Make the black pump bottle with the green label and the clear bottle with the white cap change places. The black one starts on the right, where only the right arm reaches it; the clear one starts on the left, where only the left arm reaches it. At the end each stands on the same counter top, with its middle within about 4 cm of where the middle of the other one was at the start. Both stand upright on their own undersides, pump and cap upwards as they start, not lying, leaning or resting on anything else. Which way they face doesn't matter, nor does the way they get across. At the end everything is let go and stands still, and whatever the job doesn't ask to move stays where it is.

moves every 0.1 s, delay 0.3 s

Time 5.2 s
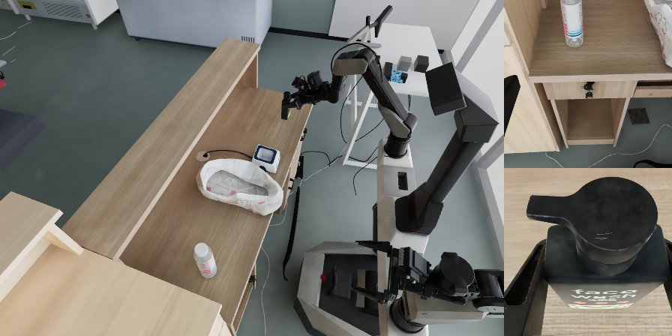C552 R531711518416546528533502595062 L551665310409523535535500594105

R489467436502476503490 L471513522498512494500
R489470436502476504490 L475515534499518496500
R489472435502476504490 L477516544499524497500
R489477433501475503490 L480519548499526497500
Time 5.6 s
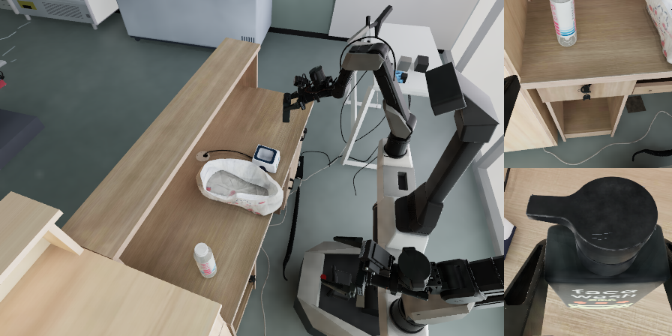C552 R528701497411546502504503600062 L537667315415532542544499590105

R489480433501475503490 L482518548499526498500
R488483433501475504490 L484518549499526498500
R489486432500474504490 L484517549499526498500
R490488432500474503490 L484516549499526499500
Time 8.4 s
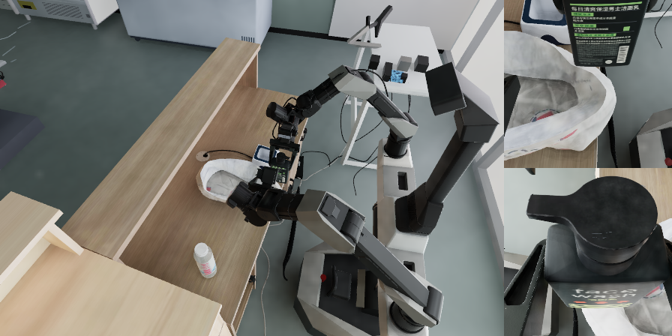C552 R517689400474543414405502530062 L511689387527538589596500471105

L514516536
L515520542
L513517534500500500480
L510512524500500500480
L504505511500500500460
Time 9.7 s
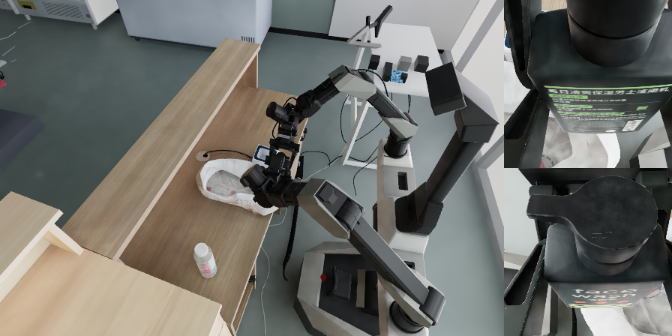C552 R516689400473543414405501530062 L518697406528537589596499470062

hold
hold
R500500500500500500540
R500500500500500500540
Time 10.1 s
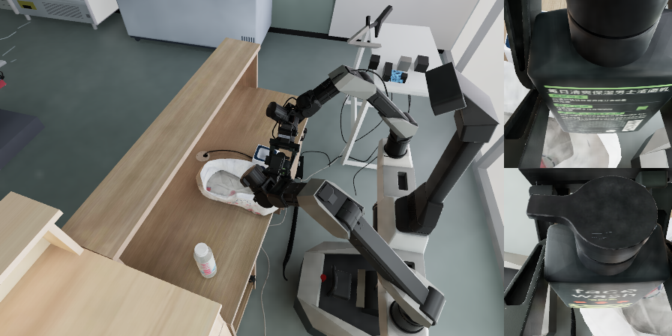C552 R516689400473543414405500530062 L518697406528537589596500470062

R500501501500501500533
R500503502501501499513 L503497501
R503499510 L497497489501500499490
R505495517 L491498477501498500490
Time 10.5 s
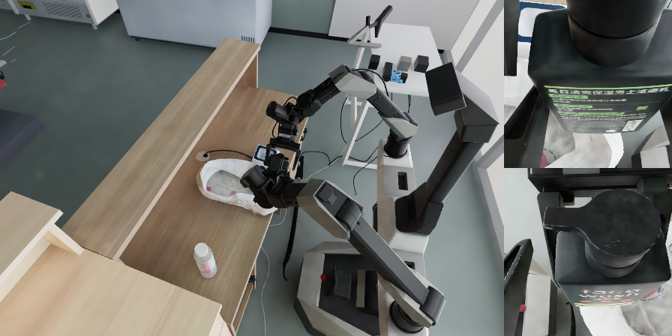C552 R516688400473542413404500529093 L517698405526539588596499472062

R506482528499504501500 L480498469500490500490
R505473538498509501500 L474498469500483500490
R502466534496513502500 L473498473501479501490
R498462526495516504500 L474499476501477501490
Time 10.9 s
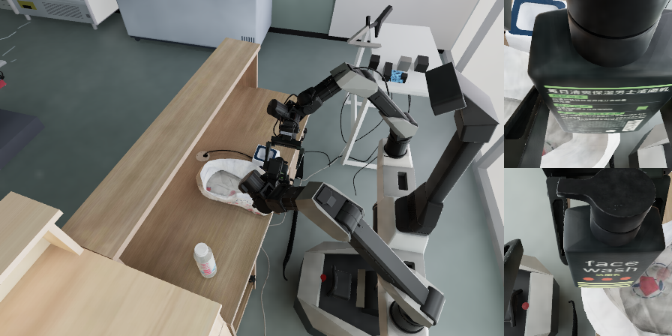C552 R518687401475542413404501528100 L517698402526538589596498473062

R499470516496513504500 L474501478500477501490
R500478511498510503500 L474501479500476501490
R500490507499506501500 L473500479500476501490
R500498505 L473500479500476501490
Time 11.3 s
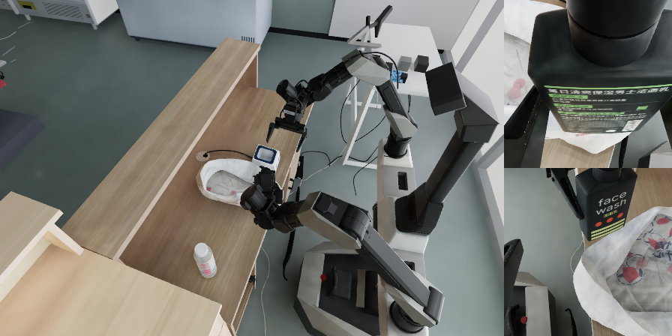C552 R518674413460536416410501544100 L504699390496538592600498505062

R500503504 L472502479500476501490
R499505504 L473504479501476502490
R499505503 L473508479501476502490
R499505503 L473514479500476500490
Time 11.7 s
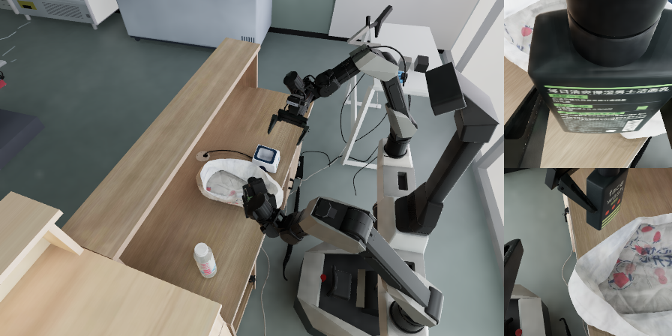C552 R519668414454533418413500549100 L492700382464539585592498540062

R499503502 L473520479499475500490
R499503502 L473523480500475500490
R499502501 L474530481500476500490
L473537481500477501490
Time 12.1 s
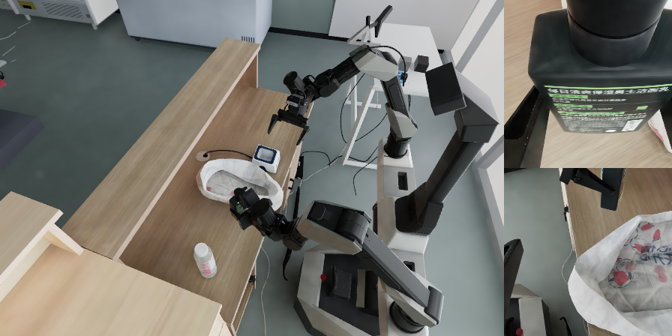C552 R519669415453533418413500549100 L481704373436538567572499569062

L477547485500481501490
L481554488500484500490
L489547493500491500490
L496535498500497501490
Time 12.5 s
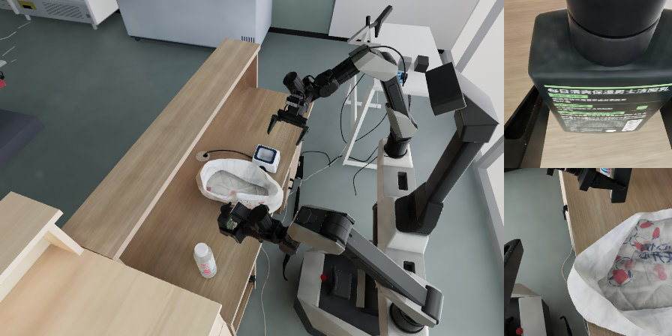C552 R518670415453534418413500550100 L470716364417538541544500590062

L497517501
L497509501
L498505500
L500504499
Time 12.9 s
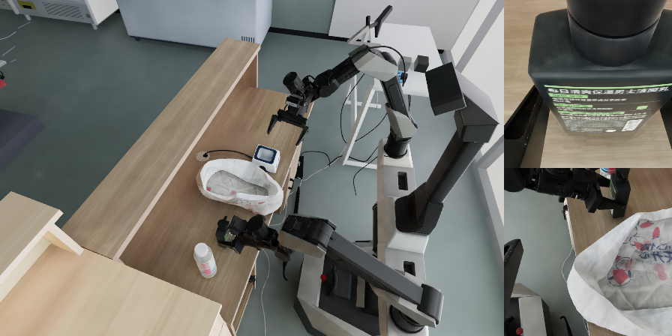C552 R518670415453534418413500550100 L467733362414539532535500594062

L501504499
L501504499
L501504499
L501503499
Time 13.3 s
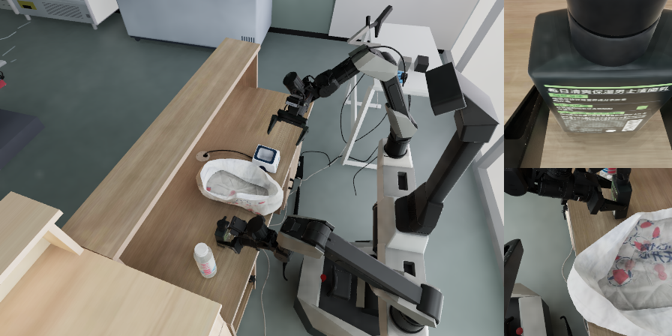C552 R518670415453534418413500550100 L466734362413537532535500594062

L501504499
L501504499
L501503499
L500502499
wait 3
L501501499500500499535
L501501499500500499535
L501500500500500500529
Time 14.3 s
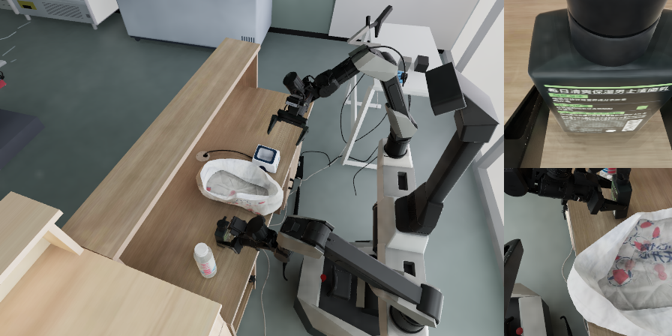C552 R518670415453534418413500550100 L466734362412536532534500594062

L500497501500500501509
L508495498
L515492495
L525484488
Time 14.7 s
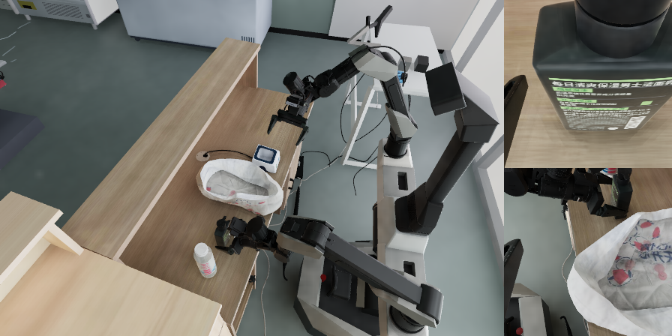C552 R518670415453534418413500550100 L466734362413537532534500594096

L532477484
L526475474501503501500
L517476467500505500500
L499475453500505501500
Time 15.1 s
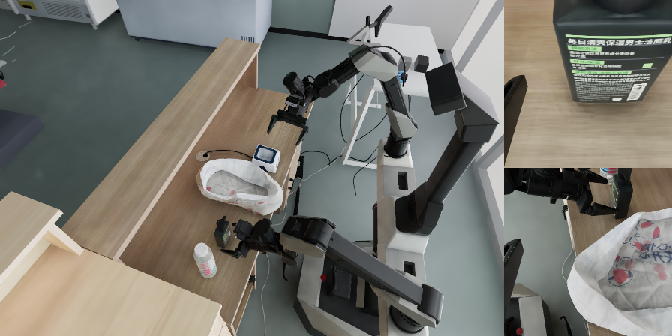C552 R518670415453534418413500550100 L473732357413538531533500594096

L488473446501506502500
L483473443501505502500
L483474444500504502500
L487479458500503501500
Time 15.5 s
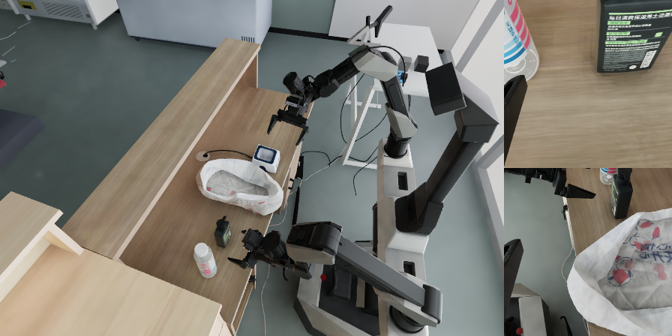C552 R518670415453534418413500550100 L478724345416538540543499590096

L490484469500502501500
L495489486
L497493495
L499496500
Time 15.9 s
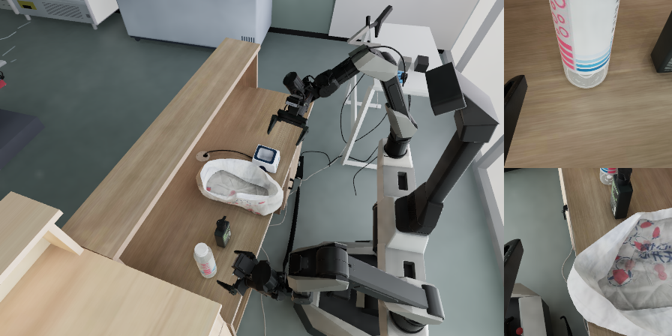C552 R518670415453534418413500550100 L473717326419537545548499588096

L500496501
L500497501
L500496502
L499497501
L499498501
hold
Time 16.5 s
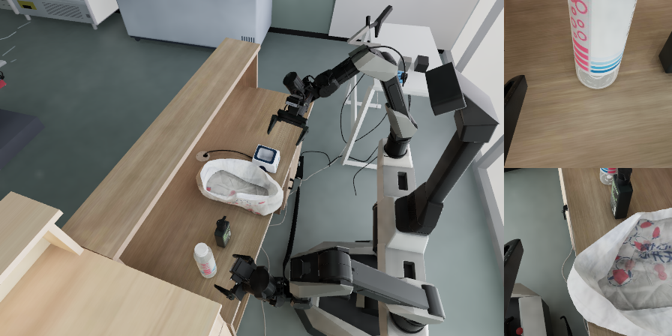C552 R518670415453534418413500550100 L472715324419536546549499587096

hold
L492503505
L484506510
L473513518
L466519522
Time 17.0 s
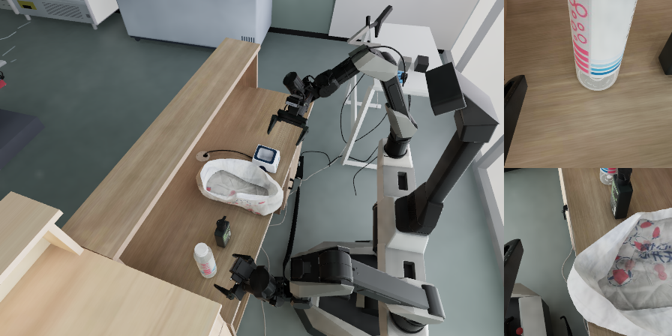C552 R518670415453534418413500550100 L472715324419536546549499587096

L468518521
L473514517
L481510512500500500483
L487508509500500500483
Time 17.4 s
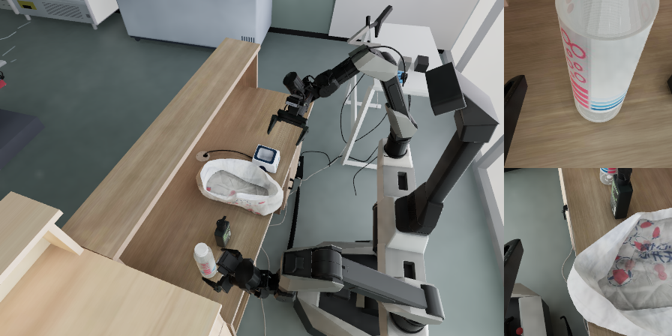C552 R518670415453534418413500550100 L461718330419535546549500587096

L494506504500500500460
L498505501500500499460
L500504500500500499460
L500504500500500499460
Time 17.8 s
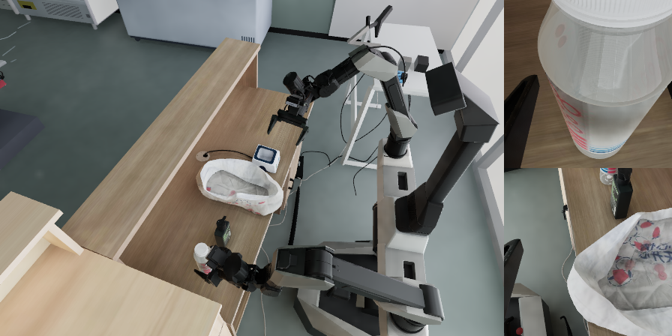C552 R518670415453534418413500550100 L454721335419535546550500587074

L500504499500499499460
L500504499500499499460
L501491500
L501479500
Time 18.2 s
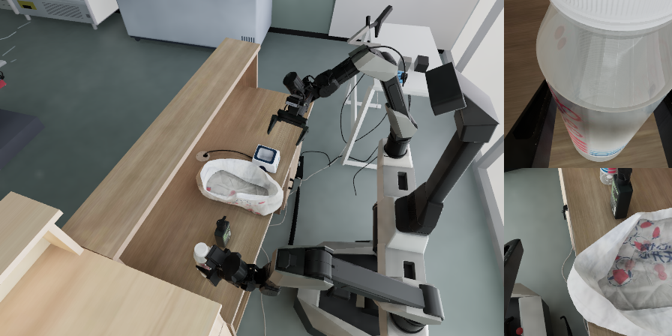C552 R518670415453534418413500550100 L454721335419535546550500587055

L502457500
L502437502501501503490
L512425507502505507490
L522423512502508509490
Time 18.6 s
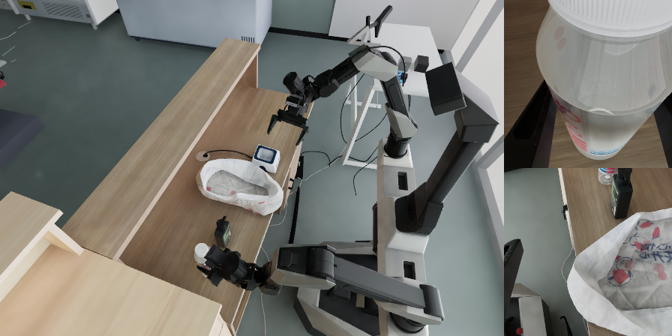C552 R518670415453534418413500550100 L455721334420540545549499587055

L539440516502511506490
L549454518502513504490
L550460525501515505490
L547460531501517506490
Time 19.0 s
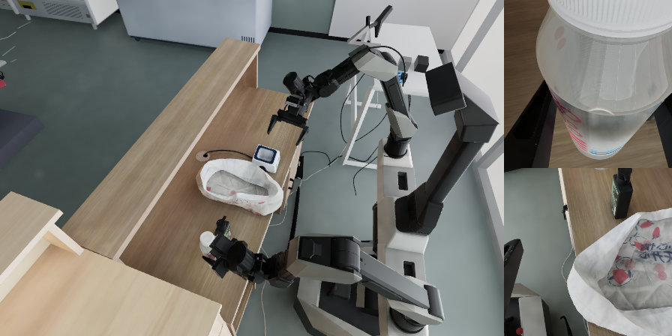C552 R518670415453534418413500550100 L461704336423540549553498585055

L541463542503521506490
L537468548503522505490
L529476555502523505490
L525478559502524505490
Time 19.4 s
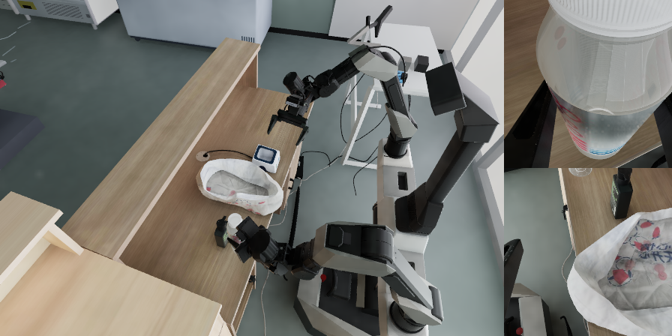C552 R518670415453534418413500550100 L483694347438540567572497569055

L520478561503524505490
L520482561503524504490
L520483562503524504490
L521483562503525504490
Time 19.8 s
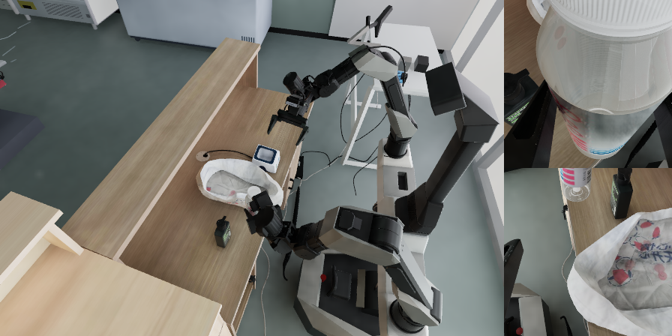C552 R518670415453534418413500550100 L496690368462540583590497543055

L520482559504524504490
L518482556504522503490
L512483541504515503490
L507483529504510504490
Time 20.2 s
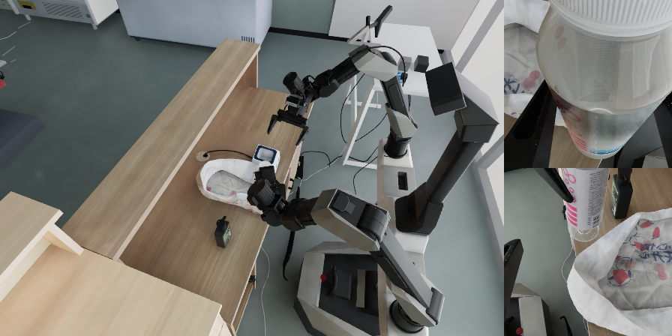C552 R518670415453534418413500550100 L505689390492540591599496511055

L502484515504506504490
L498484507504502503490
L498485502503500503490
L498485501503500503490
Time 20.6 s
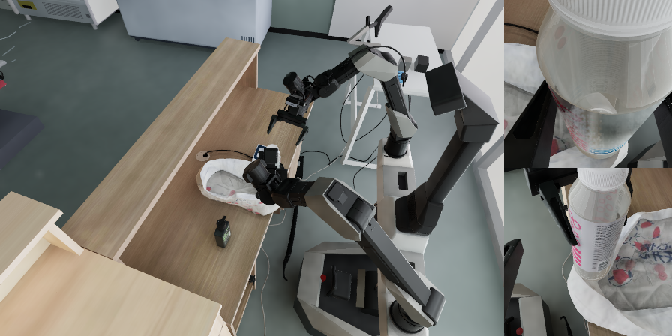C552 R518670415453534418413500550100 L511688405510539592600496491055

L498485501503501503490
L498485501504501503490
L498486501503500503490
L499490500502500502490
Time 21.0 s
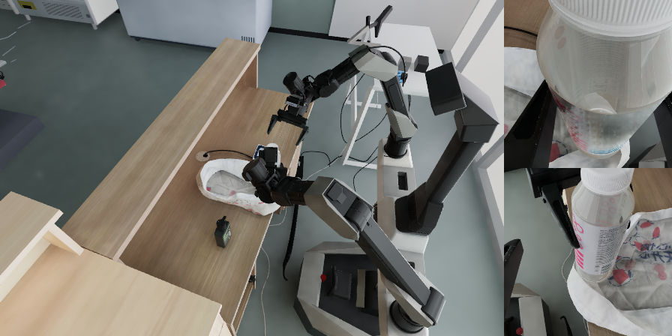C552 R518670415453534418413500550100 L511688405510539592599496491054

L500496500
hold
hold
hold
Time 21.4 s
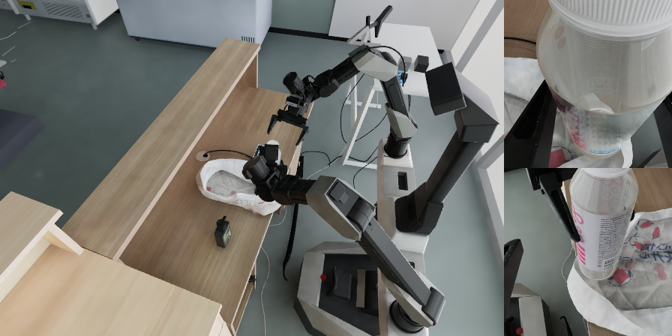C552 R518670415453534418413500550100 L511684406510536593599499490054

R494504489
R488509479
R482516466
R479519458
R484517464500498500480
R489515473500498499480
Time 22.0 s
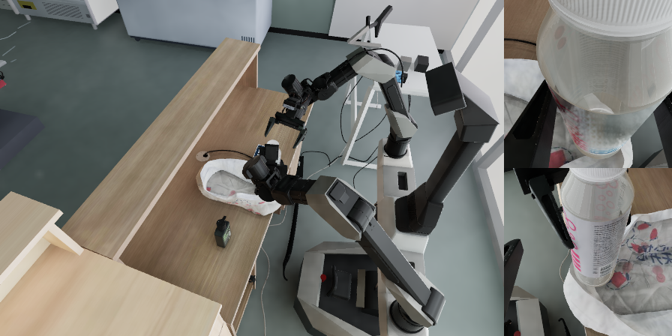C552 R515671412451534419414500552100 L511684406510536593599499490054

R494508486500499499460
R498503493500499500460
R500501497500500500460
R500500498500500500460
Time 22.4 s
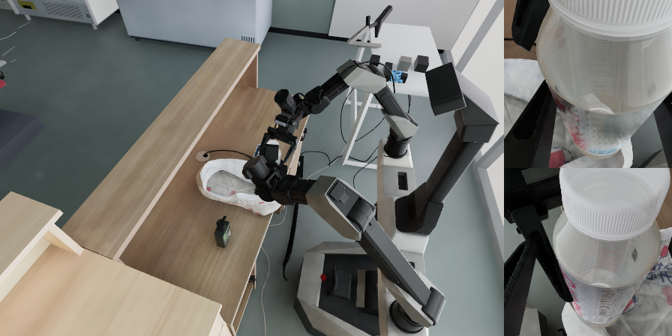C552 R509677401452534419414501551082 L511684406510536593599499490054

R501500498500500500460
R501500498500500500460
hold
hold
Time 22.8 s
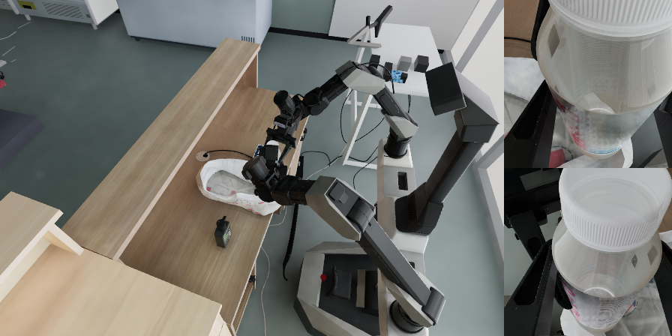C552 R508677400452534419414500551054 L510685406510536593599499490054

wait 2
L499499500500499501540
L499499499500499500540
L500500499499500500533
R500497500 L501505498498500499513
R505492512 L500502487
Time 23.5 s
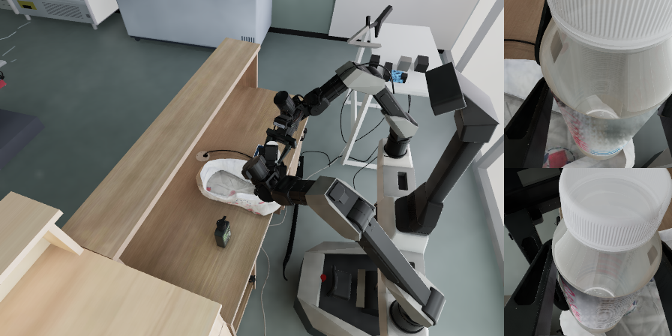C552 R508678400452535420414501552054 L510683406509535593600500490070

R511492523 L499498475
R514494545500505502490 L493497462499496499500
R511494564500511502490 L487499454499492499500
R509493573500514502490 L488513459498487498500
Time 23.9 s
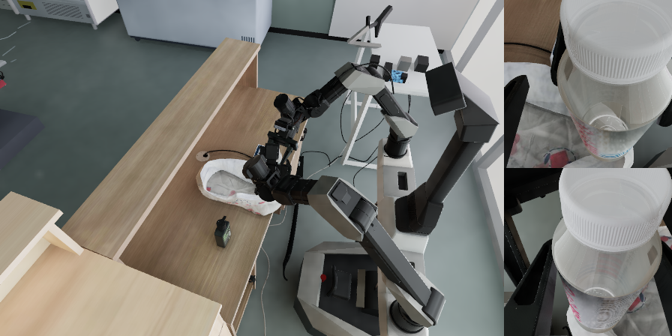C552 R511680400455536418413503550054 L511682404510535593599500489094

R507490574501516503490 L490527468498483497500
R507490574501516504490 L490538471497480497500
R507492574500516503490 L490543471497479497500
R507494574500516503490 L489543469498477497505
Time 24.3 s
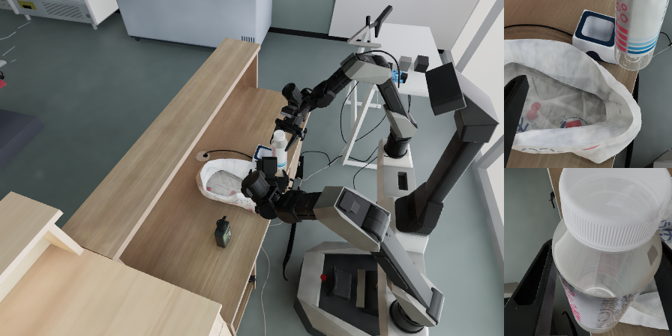C552 R516682420446536424420504559054 L505680389496534594600502503094

R508495574501517502490 L487545467498475497505
R509496574501517502490 L489550466497475496500
R509495574501516502490 L489552466497475495500
R509499574501516502490 L489551467498475495500
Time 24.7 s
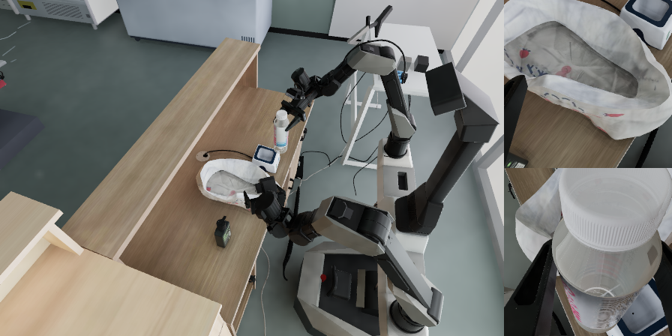C552 R519681446432536436432503573054 L499691379467533589594502534097

R510503573501516502490 L489550468498475496500
R510511572501516501490 L490550470497476496505
R510518571500516500490 L490549471498476495505
R510524570500516500490 L491545477498476496500
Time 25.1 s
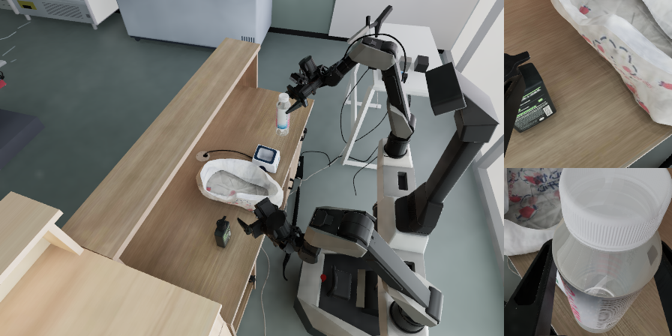C552 R522682468422535449446502584054 L492703368441533574579501562098

R510528569500515500490 L493543483498476496500
R511532567500514500490 L497534494498483496500
R511534565500514500490 L500525501498489497500
R509542554500512500490 L501516501498494498500
